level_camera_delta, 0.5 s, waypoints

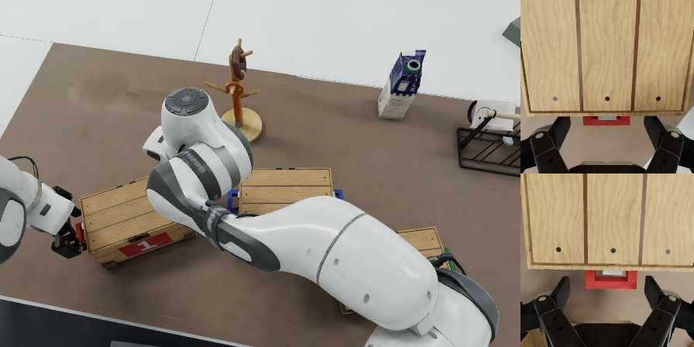R -171 793 339, -16 99 -7, -37 1 93, 84. L -410 786 252, 10 99 1, 36 -2 -93, 85. Camera 880, -1 89 45, 100 1 0

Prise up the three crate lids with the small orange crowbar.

R608437474487567485501 L562403547505544521499
